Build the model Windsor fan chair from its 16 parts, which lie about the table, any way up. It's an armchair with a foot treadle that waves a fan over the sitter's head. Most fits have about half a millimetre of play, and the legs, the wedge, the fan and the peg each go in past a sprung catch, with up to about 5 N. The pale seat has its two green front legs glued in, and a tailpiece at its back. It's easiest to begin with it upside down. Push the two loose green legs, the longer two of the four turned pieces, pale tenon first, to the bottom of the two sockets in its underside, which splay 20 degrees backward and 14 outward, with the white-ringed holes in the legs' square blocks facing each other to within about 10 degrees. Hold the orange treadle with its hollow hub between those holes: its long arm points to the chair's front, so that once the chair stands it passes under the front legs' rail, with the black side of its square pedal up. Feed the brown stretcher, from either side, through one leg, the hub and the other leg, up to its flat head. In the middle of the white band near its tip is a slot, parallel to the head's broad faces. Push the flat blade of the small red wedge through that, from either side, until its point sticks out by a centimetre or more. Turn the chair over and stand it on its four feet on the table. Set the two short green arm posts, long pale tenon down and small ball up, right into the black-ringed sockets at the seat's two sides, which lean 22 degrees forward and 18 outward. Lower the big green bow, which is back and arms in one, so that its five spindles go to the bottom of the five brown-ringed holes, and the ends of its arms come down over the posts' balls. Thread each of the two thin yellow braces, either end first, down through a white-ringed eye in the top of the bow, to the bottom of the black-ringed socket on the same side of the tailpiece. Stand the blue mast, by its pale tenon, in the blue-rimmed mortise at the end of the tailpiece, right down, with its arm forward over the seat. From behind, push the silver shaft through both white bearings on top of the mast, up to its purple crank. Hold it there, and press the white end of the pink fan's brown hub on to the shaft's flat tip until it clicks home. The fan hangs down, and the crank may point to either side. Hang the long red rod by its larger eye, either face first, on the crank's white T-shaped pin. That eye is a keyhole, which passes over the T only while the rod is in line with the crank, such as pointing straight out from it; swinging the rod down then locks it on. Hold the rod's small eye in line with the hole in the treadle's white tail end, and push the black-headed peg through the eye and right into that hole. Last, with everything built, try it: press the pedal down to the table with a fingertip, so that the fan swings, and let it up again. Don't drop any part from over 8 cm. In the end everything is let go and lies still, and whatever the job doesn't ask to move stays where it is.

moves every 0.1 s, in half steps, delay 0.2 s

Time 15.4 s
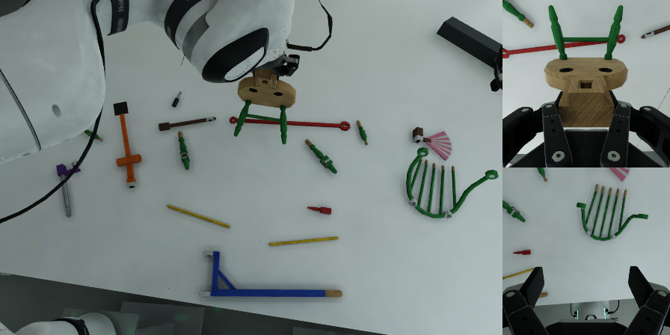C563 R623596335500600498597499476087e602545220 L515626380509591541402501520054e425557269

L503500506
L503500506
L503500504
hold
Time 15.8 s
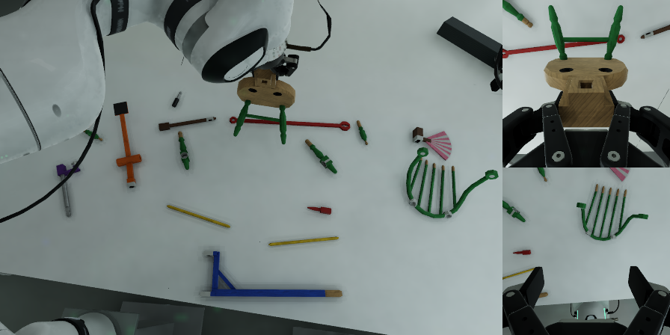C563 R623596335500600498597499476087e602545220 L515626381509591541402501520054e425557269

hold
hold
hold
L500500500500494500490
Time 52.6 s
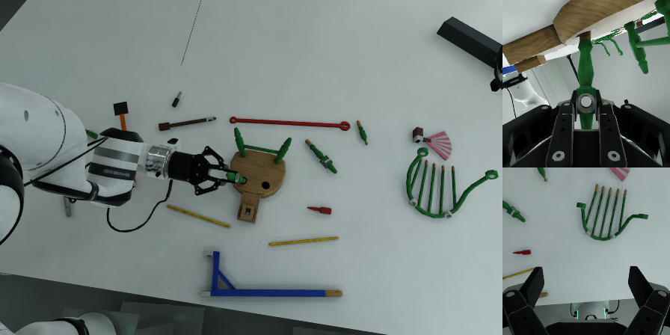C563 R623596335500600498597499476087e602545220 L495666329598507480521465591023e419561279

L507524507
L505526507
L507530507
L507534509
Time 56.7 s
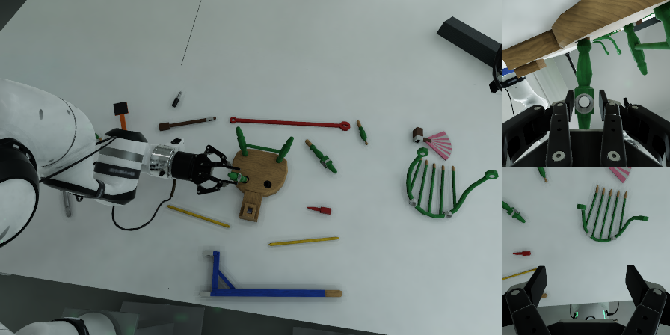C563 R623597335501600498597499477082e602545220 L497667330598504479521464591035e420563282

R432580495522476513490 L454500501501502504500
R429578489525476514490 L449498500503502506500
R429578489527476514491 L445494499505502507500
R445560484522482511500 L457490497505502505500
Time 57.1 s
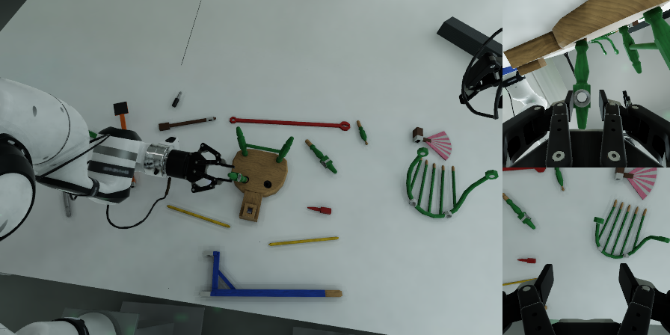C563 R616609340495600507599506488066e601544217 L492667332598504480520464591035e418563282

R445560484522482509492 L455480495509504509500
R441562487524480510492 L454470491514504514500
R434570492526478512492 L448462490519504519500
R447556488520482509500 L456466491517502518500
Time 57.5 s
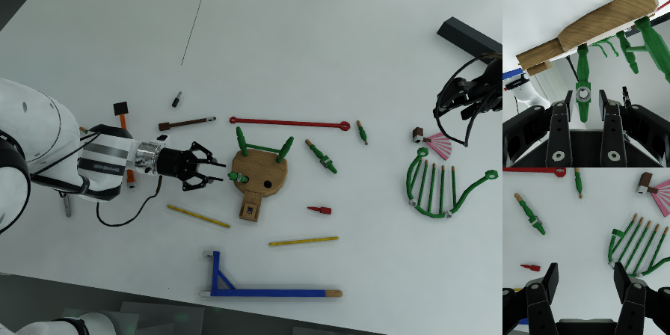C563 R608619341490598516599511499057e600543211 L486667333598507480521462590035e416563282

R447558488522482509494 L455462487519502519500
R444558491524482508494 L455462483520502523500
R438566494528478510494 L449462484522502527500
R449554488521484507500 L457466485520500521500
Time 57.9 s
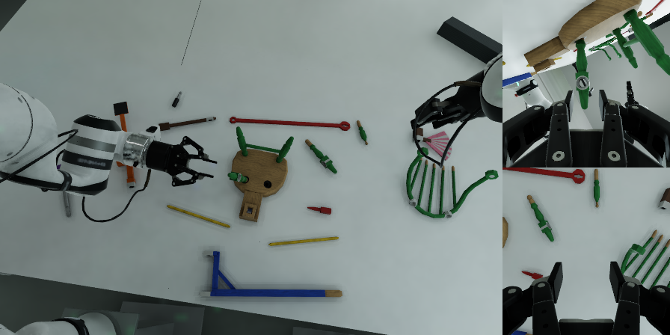C563 R602628342485596523599514508052e600543209 L481664334597514479525457587035e413559277

R449556488521484507500 L457462485520502521500
R448556492523482506500 L457464483520502523500
R443562497527480506500 L451464483522504527500
R455552495523486504500 L461468486516502522500
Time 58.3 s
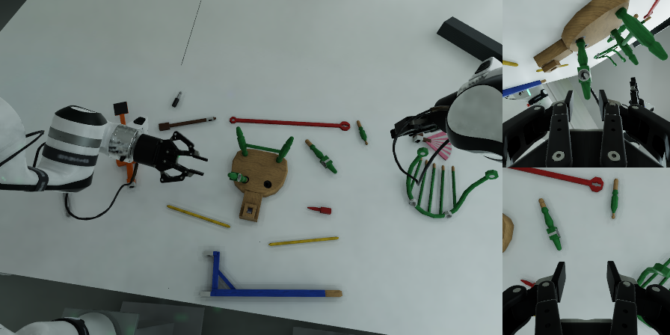C563 R593638343479592532597515520046e600543209 L474659334594527479532450580035e408553268

R457560497523486502500 L459464486516502522500
R456566503523484502500 L457464485516502524500
R451578508527482502500 L451464487519504527500
R463568508520486501500 L460466488516502522500
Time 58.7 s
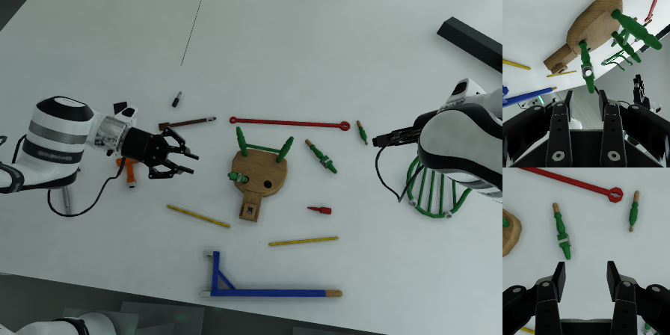C563 R586645343474588539594515529046e599543209 L470656333591536480539445574035e404550261

R463572510520488499500 L458462488516502522500
R461574512522488499500 L455462487518502522500
R460574514524486498500 L449462488518504525500
R470560515518488497500 L460468490513500518500
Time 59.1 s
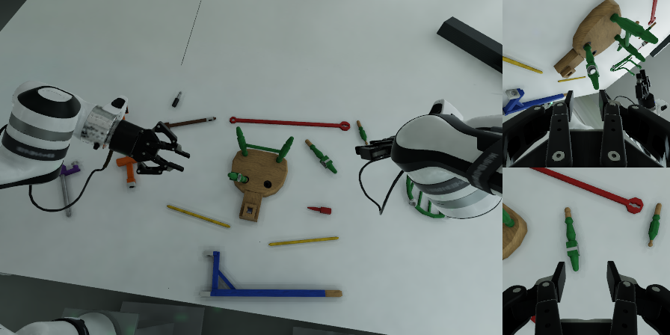C563 R578655343467581548591513540046e598544216 L464652333585549480548443566035e399547252

R483542519512492496500 L470472491508498513500
R480546525515494496500 L464474490513500516505
R470556527522492497500 L454472489516504524505
R462568526524490496500 L448464492519504527500
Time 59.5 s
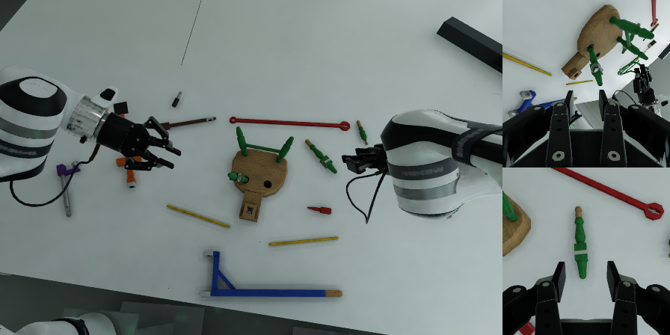C563 R572664343464577552588510547046e595545222 L460648333581556481554442561035e396546246

R460582531519490495500 L440448493525508530500
R461586535514492496500 L432440495530510536500
R473572535508496497500 L426434495532514537500
R483554531 L423430498533516539500
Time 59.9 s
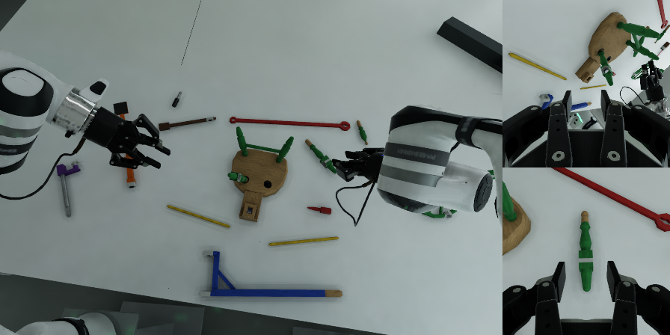C563 R567672345461571559585503552046e592548230 L452645332571568481566444550040e393545239

R492532526 L423430500531516540500
R497514519 L423430502529518542500
R500504512 L423432500527520542500
R501502508 L423432500525522543500
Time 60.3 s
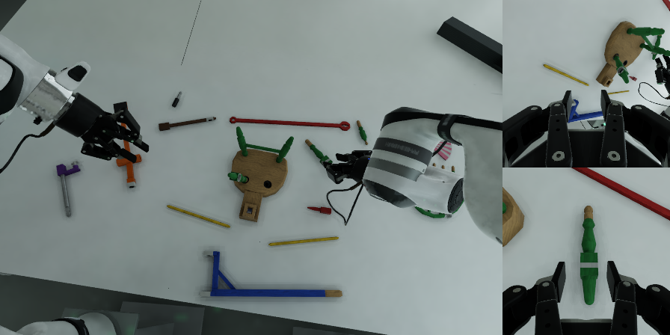C563 R564680348461571559584501554046e590552238 L441637331555582486581452533040e390546228

R501502506 L423432500523522541500
R501504504 L423432500523522541500
R499504504 L423432500521524541500
R498504502 L429436499520524537500
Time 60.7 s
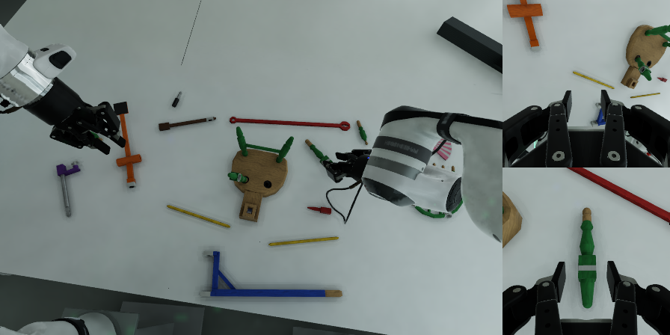C563 R564680348461570560584501554046e589552238 L431631331537592490592465518040e389546222

R498504502 L443446499517520530500
R500504502 L451454500514518526500
L455460499512516522500
L462464500509514521500
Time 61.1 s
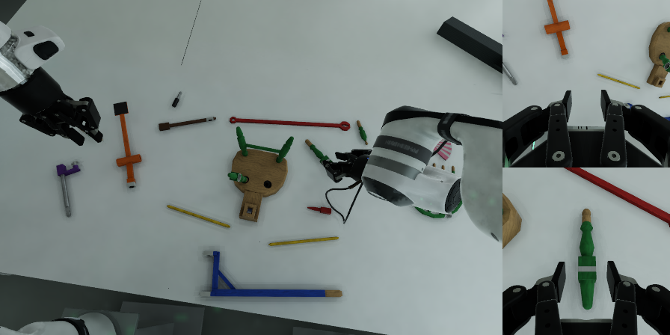C563 R564680349461570560585501553046e589552238 L420623331517598495598483503040e389547218

L465466499509510517500
L470468501508508515500
L476472500508506511500
L476472500508508511500
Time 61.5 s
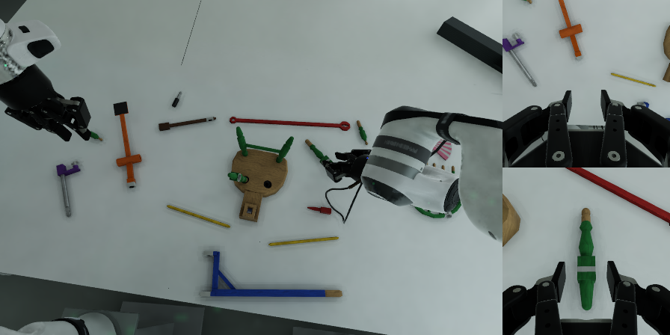C563 R564680349461570560585501553046e589553239 L416620331508600496600492496040e390547216

L475470498508508511500
L475470498508508513500
L479472497508506511500
L484474499507504507500
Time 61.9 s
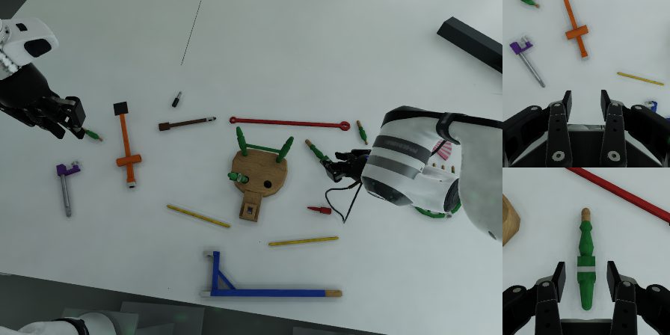C563 R564680349461570560585501553046e589553239 L414619331504600497600495493040e390547216

L488478498507502505500
L488480498507500505500
L489482498507500505500
L489482498507500503500
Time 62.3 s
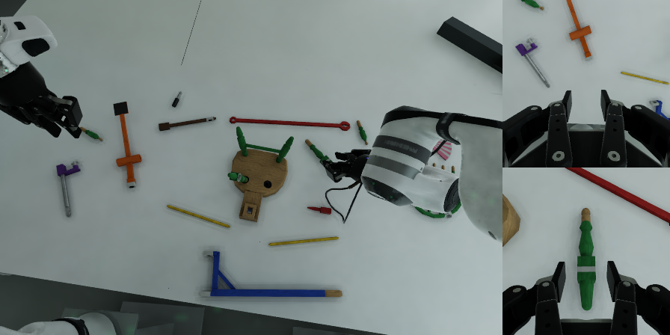C563 R564680349461570560585501553046e589553239 L413617331501600498600498491040e390548216

L493484497
L495488497
L498494498
hold
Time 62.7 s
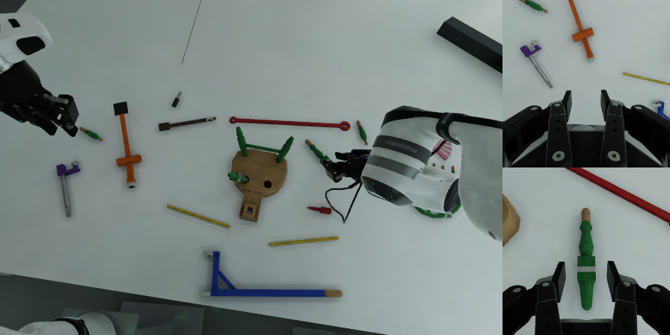C563 R564680349461570560585501553046e589553239 L411615331500600500600500490040e390548214

L500506500
L500508500
L500508500
L500508500
L500506502
L500504502
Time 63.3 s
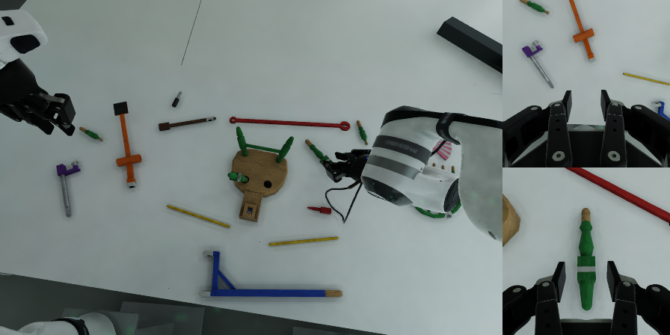C563 R564680349461570560585501553046e589553239 L411614331500600501600500490040e389548213

L501502504
L501502504
L501502504
L501502504
L501502504
L501500504
L501500504
L503500504
L501500504
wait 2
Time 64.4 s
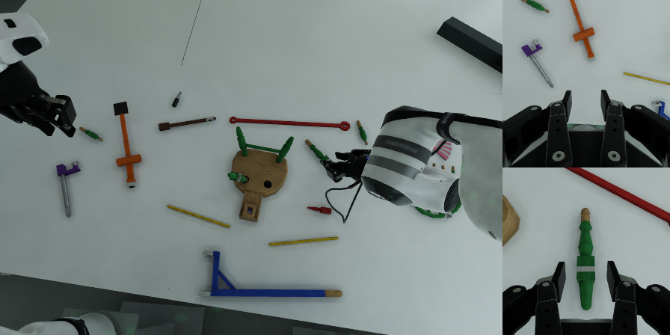C563 R564680349461570560585501553046e589553239 L411615331500600500600500491040e389548213

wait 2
R498504500
R496508503
R495518507
R491526509
R494528511
R494534513
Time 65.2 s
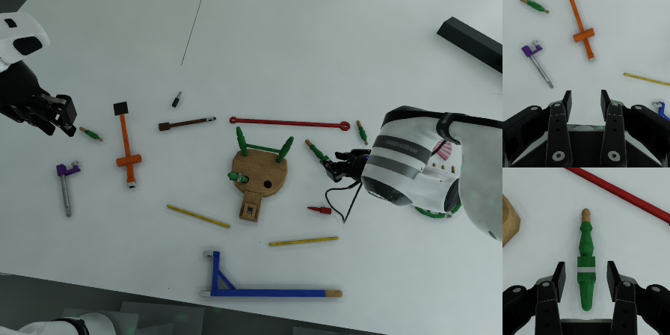C563 R564680349461570560584501553046e589553239 L411615331500600500600500491040e390548213

R495536517
R495538519
R495534519
R495532519
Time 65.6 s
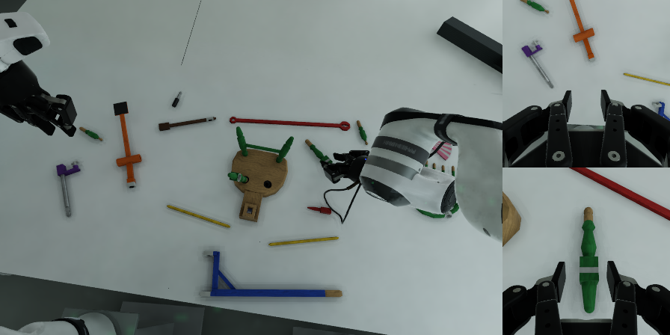C563 R563682349460569560584501554046e588553240 L411615331500600500600500491040e390548213

R497532519
R497528517
R496526515
R498524512
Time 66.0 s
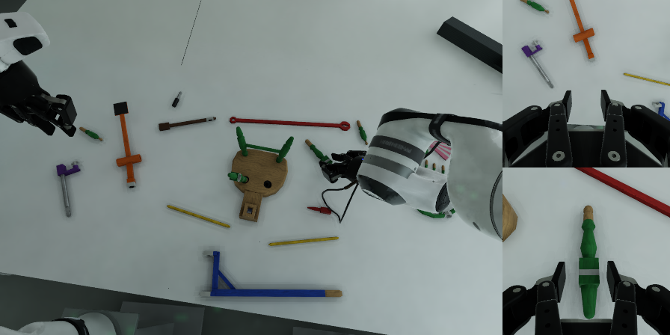C563 R562684350460569560584501554046e588555242 L411615331500600500600500491040e390548213

R498520512
R500518510
R500518510
R500518510
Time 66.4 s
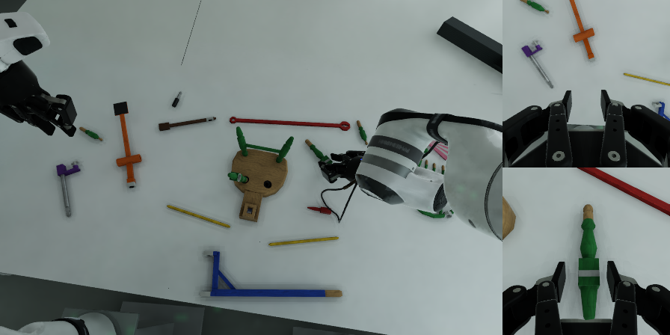C563 R562685351460569560584501554046e587555243 L411615331500600500600500491040e390548213

R500518510
R499514508
R499508504
hold
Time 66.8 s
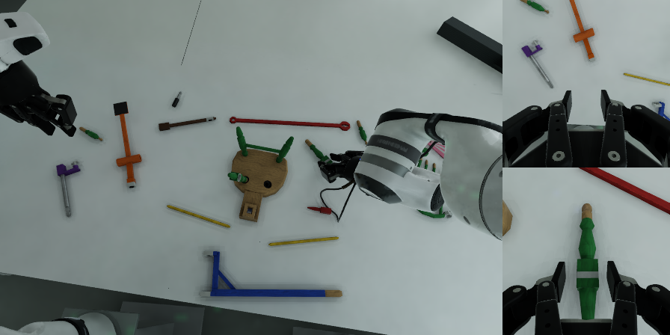C563 R562687352461570560584501553046e587556244 L411615331500600500600500491040e390548213

hold
R500494498
R502494498
R502494498
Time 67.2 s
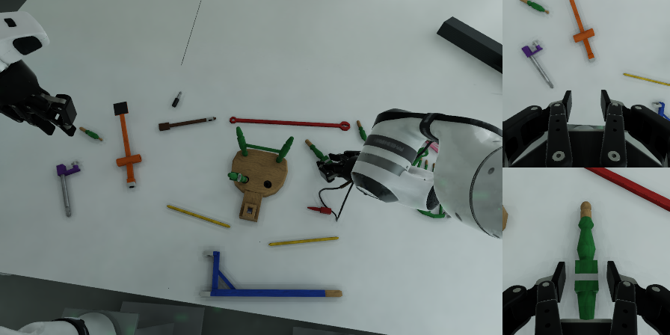C563 R562688352461570560584501553046e586557246 L411615331500600501600500491040e390548213

R501494496
R501494496
R501494496
R501494496
R501494496
R501494496
R501494496
R501496496
R501496496
R501498496
R501500494
R501502494
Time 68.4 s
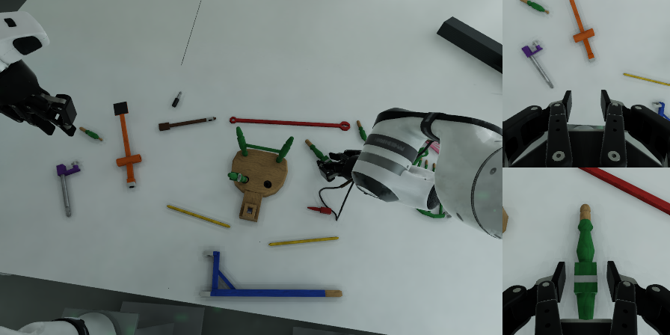C563 R562687353461570560585501553046e586557245 L411615331500600501600500491040e390548213

R501502494500500500460
R501500496500500500460
R500500500500500500460
R500500502500500500469
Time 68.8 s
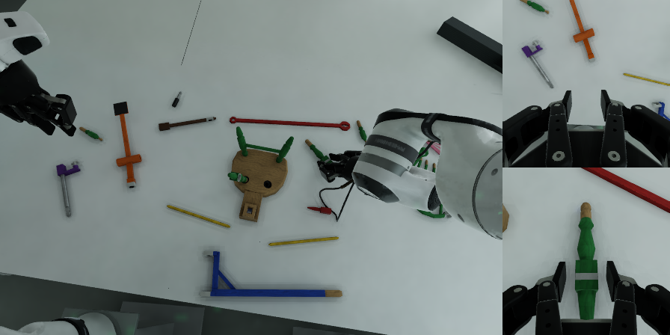C563 R562687352461570560585501553045e586557245 L411615331500600501600500491040e390548213

R500500502500500500477
R500500502500500500477
R500500502500500500477
hold
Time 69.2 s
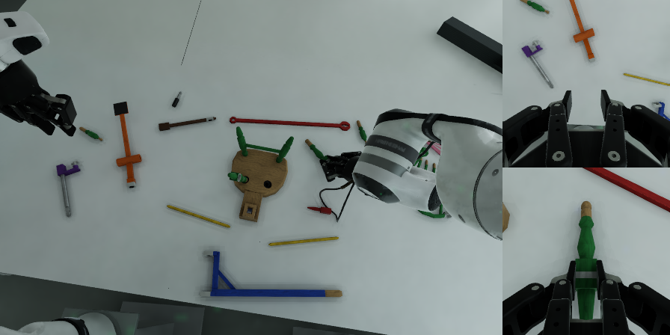C563 R562687352461570560585501553022e586556245 L411615331500600501600500491040e390548213

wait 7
R500492502
R500484502
R505466493496500501490
R512452484492500501490
R521446456479504505490
R529446431469506507490
R522460434475504506490
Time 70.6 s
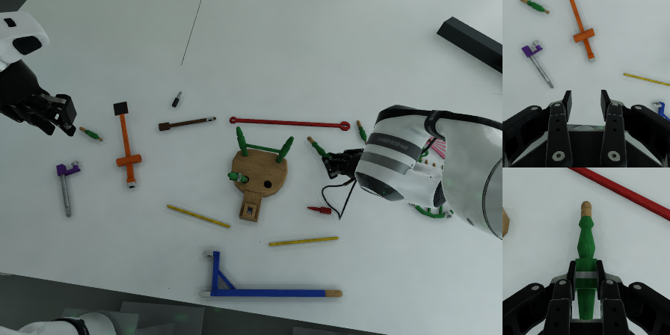C563 R564684352462571559585502553022e587555242 L411615331500600501600500491040e390548213

R517466426471506507490
R508480438476504504490
R507482432468506505490
R501488443474506504490
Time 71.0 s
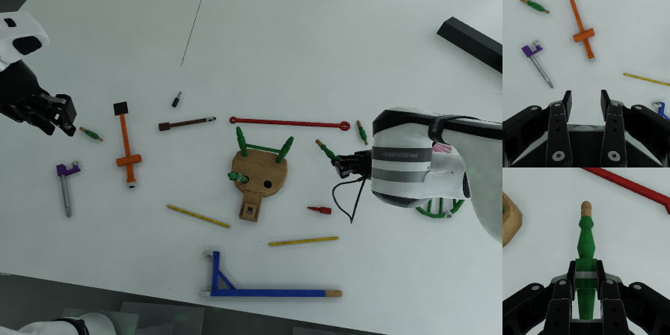C563 R568677346461576552586510550022e591550235 L411615331500600501600500491040e390548213

R496482438466508505490
R492484449473504506490
R490476437465508508490
R485470430459510507490
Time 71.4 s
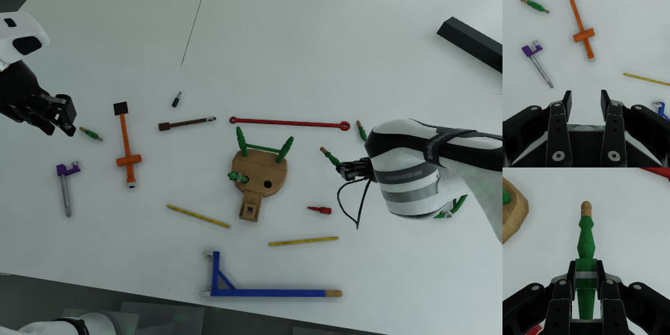C563 R569675340462582543588517544022e593548229 L411615331500600500600500491040e390548213

R480466422450514504490
R466460424448516502490
R457458430445518501490
R442460440447520496490
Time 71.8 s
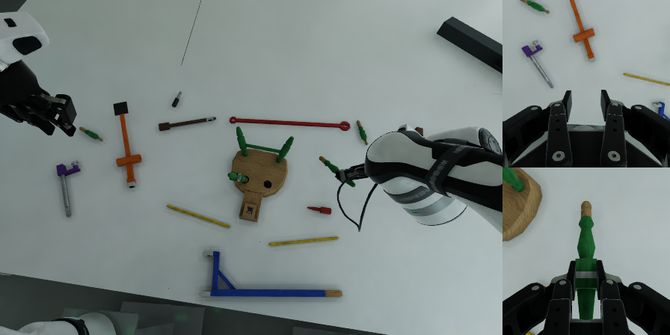C563 R566671331462589526590529533022e596545222 L411615331500600500600500491040e390548213

R428460455446520492490
R418464470450518490490
R414468481451518487490
R430480493460514488490
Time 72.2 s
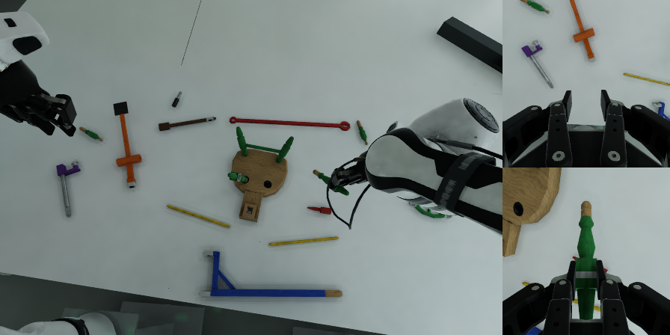C563 R557665321463593505592536516022e597544217 L411615331500600500600500491040e390548213

R428492503461512486490
R422500508463512486490
R417502511463512484490
R407504517463510484490
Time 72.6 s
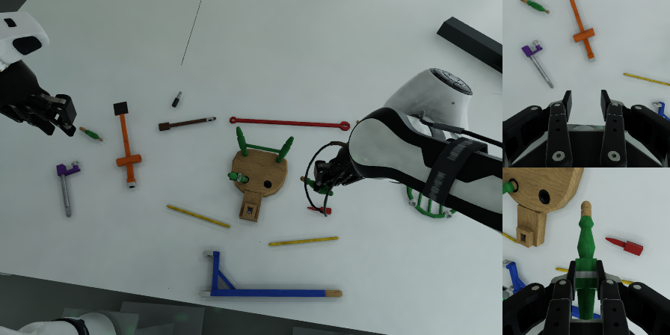C563 R546658317465593490593536502022e595545219 L411615331500600500600500491040e390548213

R412506520467508483490
R423508524471506482490
R435512524475506484490
R459516523482504487490
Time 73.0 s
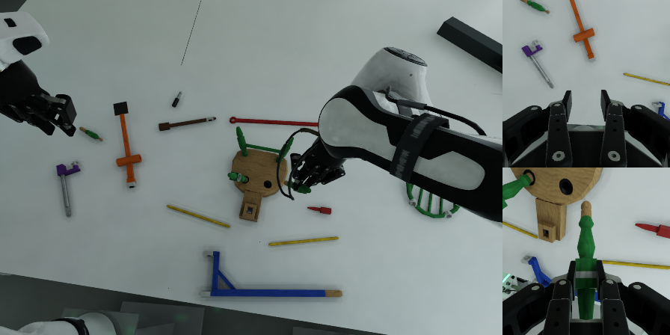C563 R532655316467592477594532491022e591547226 L411615331500600500600500491040e390548213

R469522523486502486490
R475524522488502488490
R477526520490502487490
R477526518492502487490
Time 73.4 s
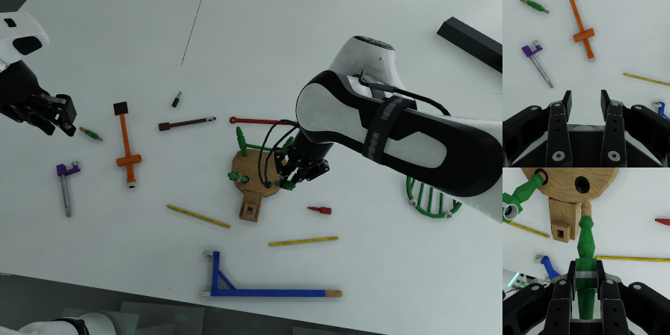C563 R525655318468590471595529486022e588550233 L411615331500600500600500491040e390548213

R478526518492500487490
R482524515492500489490
R486528516492500489490
R493532517494500489490
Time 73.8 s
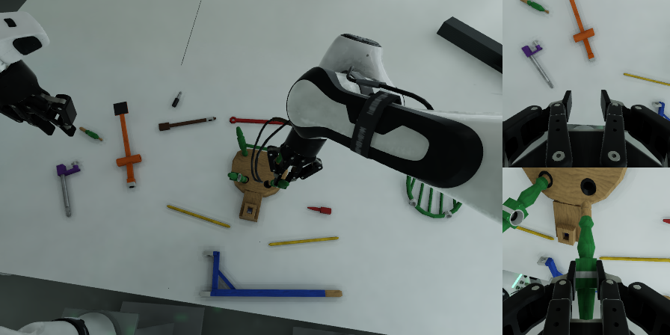C563 R522656319469590469595527484022e586552236 L411615331500600500600500491040e390548213

R495534517494500491490
R496532515496498490490
R498526512496498490490
R498522512496498490490
